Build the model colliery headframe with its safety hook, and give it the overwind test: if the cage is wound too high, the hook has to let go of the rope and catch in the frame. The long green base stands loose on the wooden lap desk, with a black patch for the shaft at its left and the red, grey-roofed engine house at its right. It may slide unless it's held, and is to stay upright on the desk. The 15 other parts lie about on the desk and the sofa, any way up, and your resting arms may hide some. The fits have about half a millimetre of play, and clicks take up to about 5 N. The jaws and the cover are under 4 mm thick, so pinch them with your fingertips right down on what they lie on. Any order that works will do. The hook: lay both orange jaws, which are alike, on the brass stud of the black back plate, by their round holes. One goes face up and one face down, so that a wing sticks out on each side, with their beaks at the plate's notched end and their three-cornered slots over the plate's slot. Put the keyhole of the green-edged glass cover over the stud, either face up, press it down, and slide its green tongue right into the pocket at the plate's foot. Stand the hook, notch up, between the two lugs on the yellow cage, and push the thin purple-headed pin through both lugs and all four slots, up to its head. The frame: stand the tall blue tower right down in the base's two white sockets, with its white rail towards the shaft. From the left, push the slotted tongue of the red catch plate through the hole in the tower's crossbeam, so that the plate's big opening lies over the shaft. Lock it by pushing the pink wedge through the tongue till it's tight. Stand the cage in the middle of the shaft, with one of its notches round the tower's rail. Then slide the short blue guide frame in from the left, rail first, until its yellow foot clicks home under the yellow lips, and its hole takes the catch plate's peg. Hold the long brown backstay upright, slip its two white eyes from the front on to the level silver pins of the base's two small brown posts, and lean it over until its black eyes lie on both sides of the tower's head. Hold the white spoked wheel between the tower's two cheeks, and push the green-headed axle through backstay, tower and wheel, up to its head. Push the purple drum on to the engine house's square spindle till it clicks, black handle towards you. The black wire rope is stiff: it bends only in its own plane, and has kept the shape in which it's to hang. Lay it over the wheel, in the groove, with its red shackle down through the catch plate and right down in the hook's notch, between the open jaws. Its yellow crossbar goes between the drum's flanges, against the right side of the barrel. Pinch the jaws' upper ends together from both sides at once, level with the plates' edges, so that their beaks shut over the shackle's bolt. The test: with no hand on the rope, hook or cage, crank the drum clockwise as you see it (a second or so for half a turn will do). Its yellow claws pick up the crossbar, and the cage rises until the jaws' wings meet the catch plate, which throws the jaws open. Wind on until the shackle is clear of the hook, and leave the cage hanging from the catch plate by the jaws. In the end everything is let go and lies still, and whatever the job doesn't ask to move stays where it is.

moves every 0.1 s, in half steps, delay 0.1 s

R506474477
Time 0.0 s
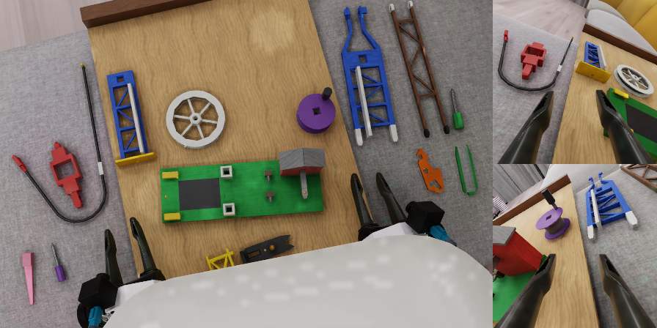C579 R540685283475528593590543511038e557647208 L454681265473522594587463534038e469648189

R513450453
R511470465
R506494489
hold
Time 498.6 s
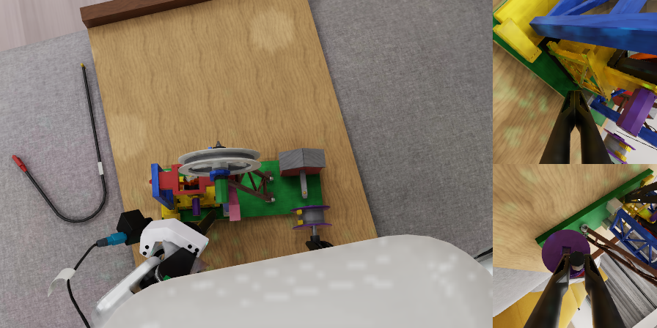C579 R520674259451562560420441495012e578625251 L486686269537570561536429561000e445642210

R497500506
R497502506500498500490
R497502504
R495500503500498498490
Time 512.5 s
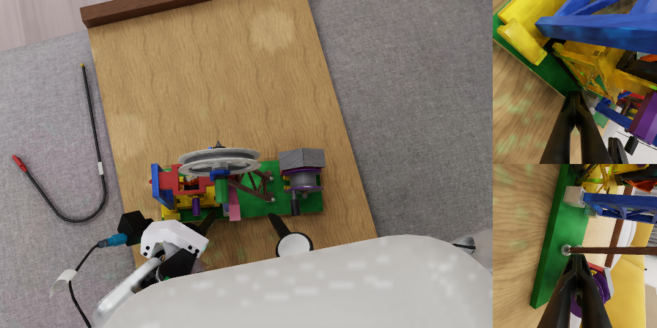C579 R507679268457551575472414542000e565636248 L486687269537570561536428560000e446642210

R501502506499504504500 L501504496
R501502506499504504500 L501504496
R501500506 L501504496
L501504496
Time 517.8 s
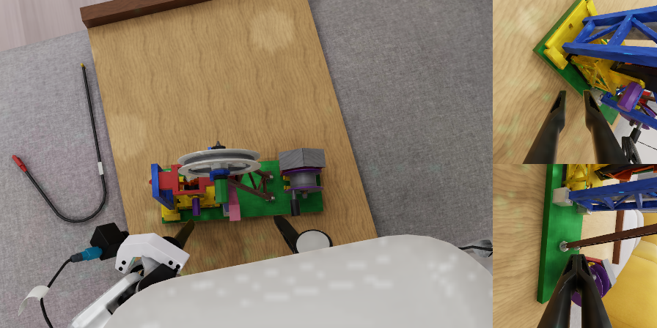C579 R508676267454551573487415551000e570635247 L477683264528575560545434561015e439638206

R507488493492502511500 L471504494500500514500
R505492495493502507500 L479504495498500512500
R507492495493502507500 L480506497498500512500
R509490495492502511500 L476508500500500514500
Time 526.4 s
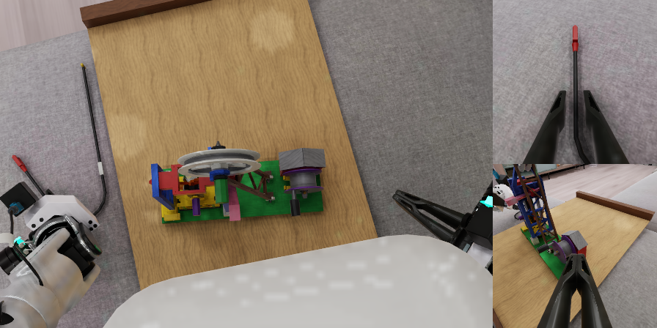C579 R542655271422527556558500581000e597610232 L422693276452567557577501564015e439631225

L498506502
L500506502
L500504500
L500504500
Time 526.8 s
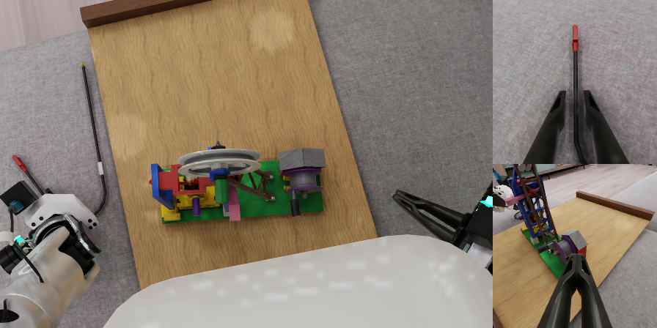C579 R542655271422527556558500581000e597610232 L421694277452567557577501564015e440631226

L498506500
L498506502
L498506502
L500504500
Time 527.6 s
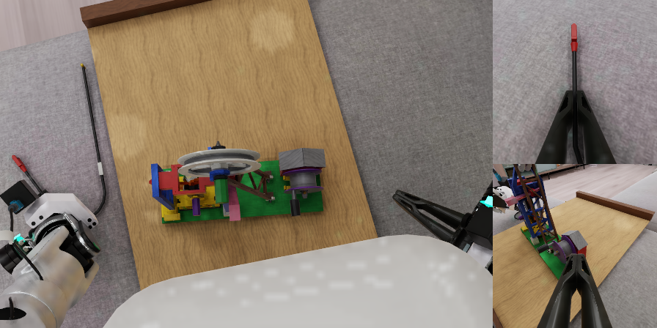C579 R542655271422527556558500581000e597610232 L421695277453567557578501563003e441632226

hold
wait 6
R488502496504496499516
R477504492508492499516
R471504494510492500512
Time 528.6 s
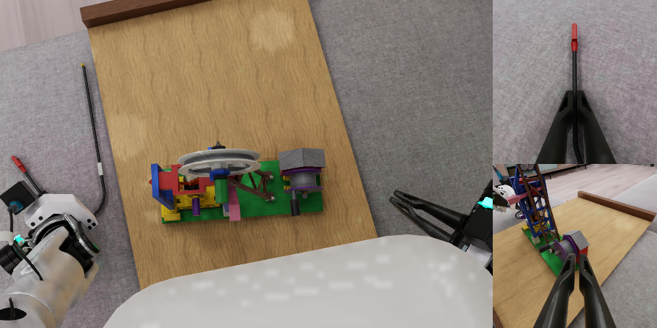C579 R541656271421527555557499582009e597611232 L421695277453567557577501563004e441632226

R482502497506496499500
R482502495506494501500
R475502492510492500500
R473504492510492500500
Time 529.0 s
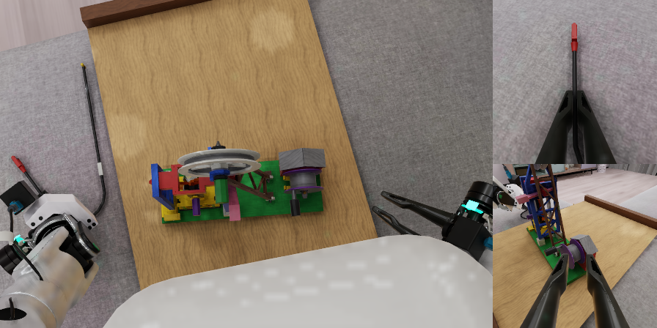C579 R537657269418524552552494585015e596615232 L421695277453567557577501563004e441632226

R471504492510490500500
R471504494510490498500
R473502494510492500500
R473502494510492500500
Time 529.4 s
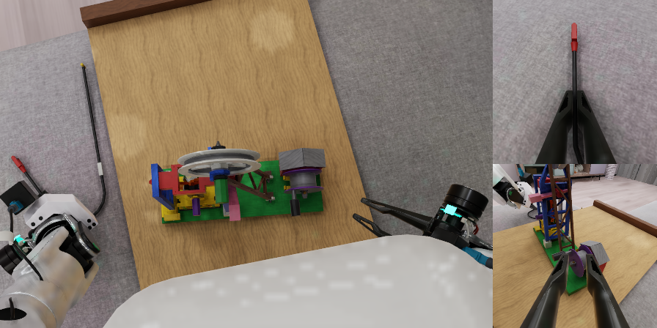C579 R531658267415521548546487588015e594619233 L421695277453567557577501563004e441632226

R473504494510492500500
R471504494510492500500
R471504492510490500500
R471504492510490500500
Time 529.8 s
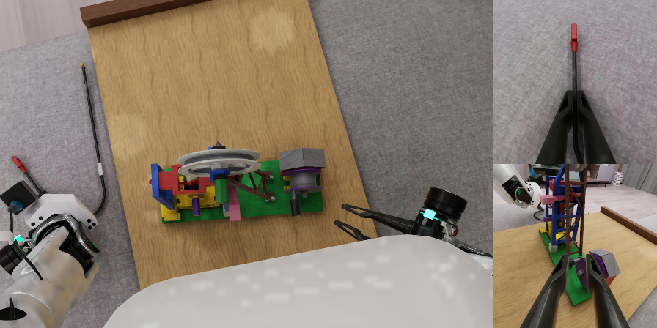C579 R525659266412519544541481589015e592622234 L421695277453567557577501563004e441632226

R473504492510492500500
R473502494510492500500
R473504494510492500500
R471504492510490500500
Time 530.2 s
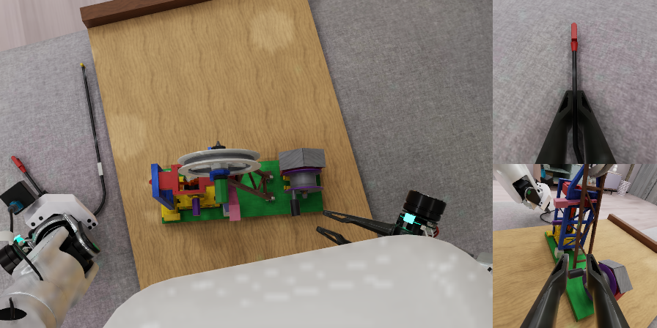C579 R520660264410516539534474590015e589626235 L421695277453567557577501563004e441632226

R471504492510490498500
R471502494510492498500
R473502494510492500500
R473502492510492500500
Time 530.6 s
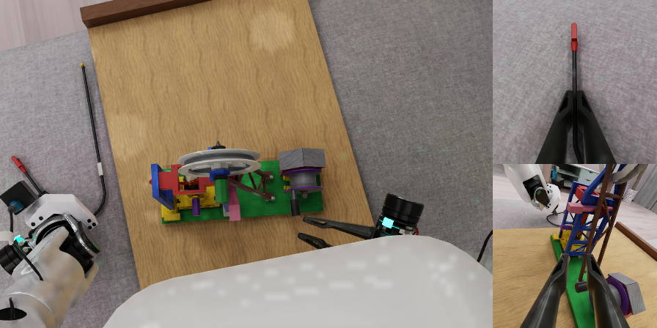C579 R514661262407515534528467590015e586629236 L421695277453567557577501563004e441632226

R471504492510490500500
R471504492512490500500
R471502492512490500500
R471502494510492500500
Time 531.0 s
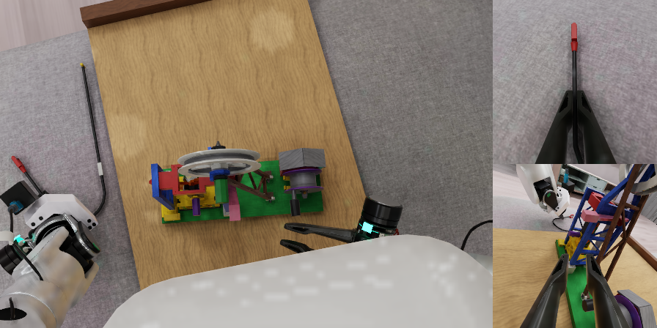C579 R508662260405513529521460589015e583632237 L421695277453567557577501563004e441632226

R471504494510492500500
R471504492510490500500
R473502492510490500500
R473502492510492500500
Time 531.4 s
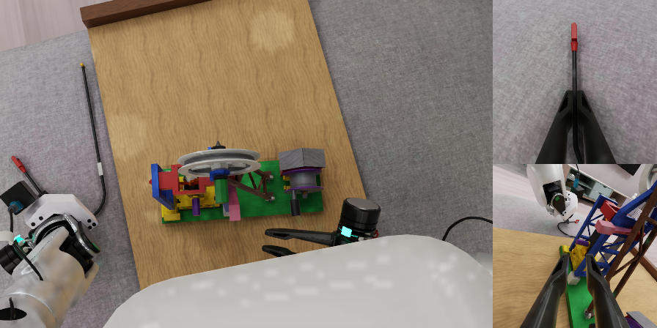C579 R503663258404512523515454587015e579635238 L421695277453567557577501563004e441632226

R473504492510492500500
R475502494508492499500
R477502494508492499500
R481502495508494499500
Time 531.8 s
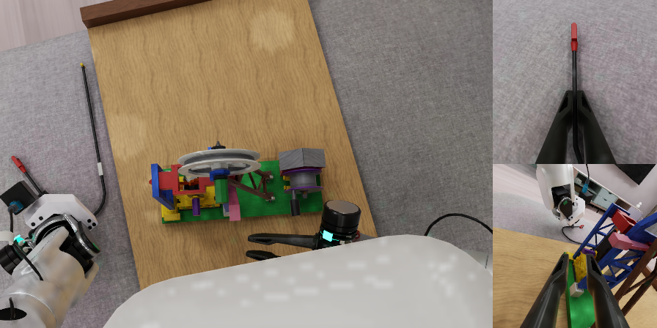C579 R498663257402512518510449585015e575637240 L421695277453567557577501563004e441632226

R482502495506494499500
R482502495506494501500
R482500495506496501500
R484500496506496501500
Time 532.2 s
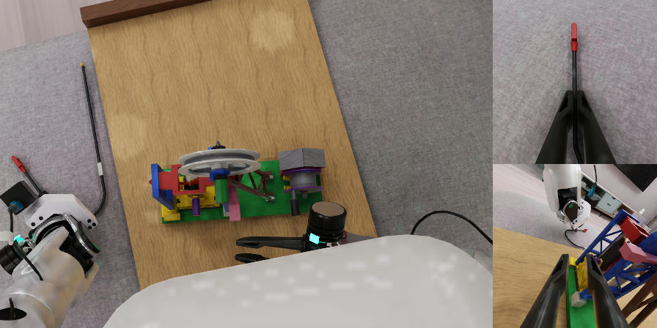C579 R494664256402511515506445583015e572638241 L421695277453567557577501563004e441632226

R488500498506496499500
R488500498
R488500496504496501500
R490500497
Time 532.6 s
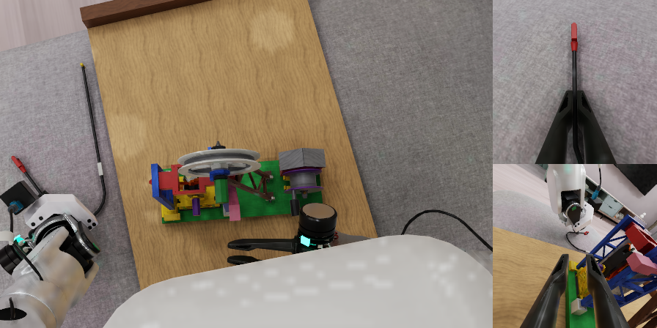C579 R492665255401511513504443582015e571639241 L421695277453567557577501563004e441632226

R492500499504498501500
R492500499
R492498499504498501500
R492498499
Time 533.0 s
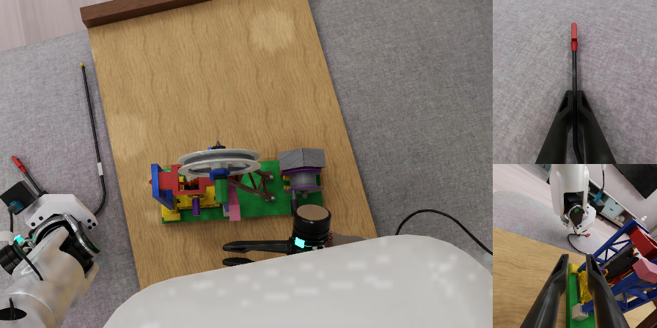C579 R491665254401511511503441581015e569639242 L421695277453567557577501563004e441632226

R492498499502498498500
R494500499
R494498499504498501500
R494500499
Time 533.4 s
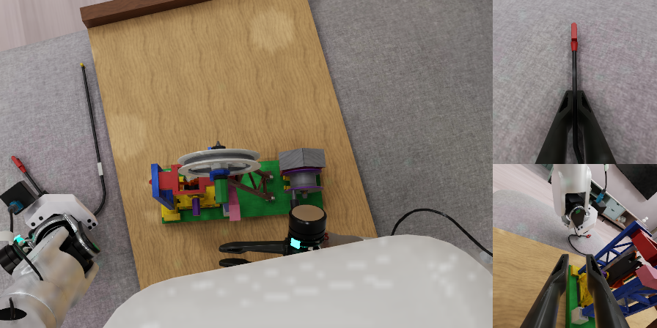C579 R489665254401512510501440580015e568639242 L421695277453567557577501563004e441632226

R492498499504498501500
R492498499
R494500499502498500500
R494500499
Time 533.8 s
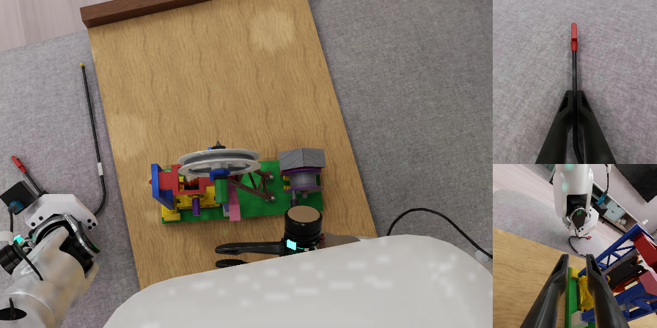C579 R488665254401512509500439579015e567639242 L421695277453567557577501563004e441632226

R494498499502498500500
R494498499504498501500
R496500499
hold
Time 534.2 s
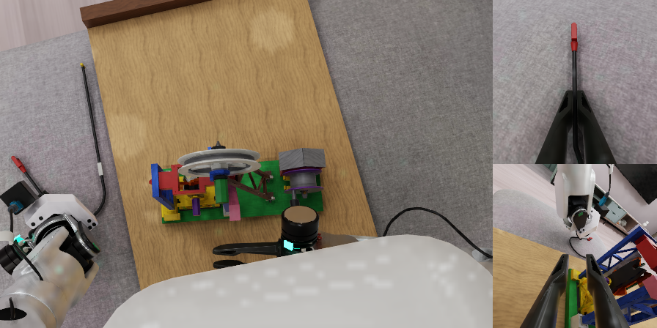C579 R488665253401512508499438579015e567640242 L421695277453567557577501563004e441632226

hold
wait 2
L500486500
L500472500
L494452487496504499497
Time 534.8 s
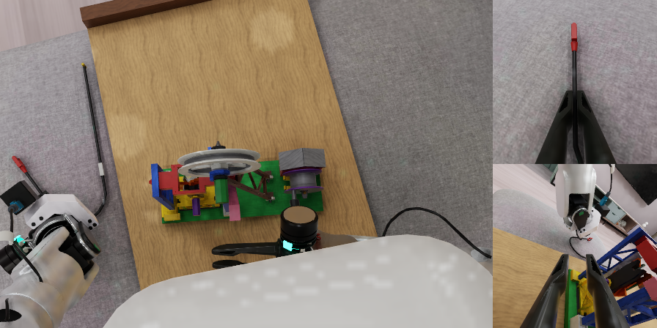C579 R487665253401511508499438578015e567640242 L421693277453567557578501563004e439630225

L494442471492508497497
L479430452487516492497
L467426438479524489497
L459422433477524489497
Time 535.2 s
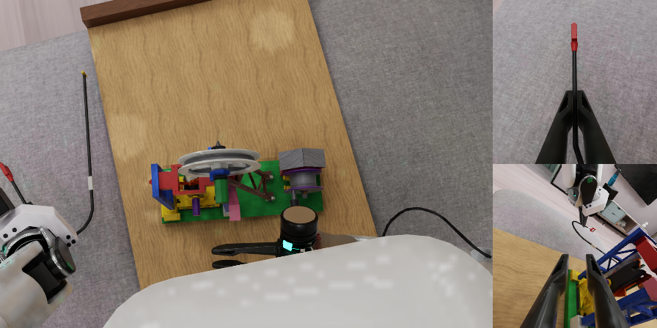C579 R487665253401511508500438578015e567640242 L419681269462574555584502555004e427618217

L463422436479524489497
L463420436481524489497
L463422434479524489497
L461422434479524491497
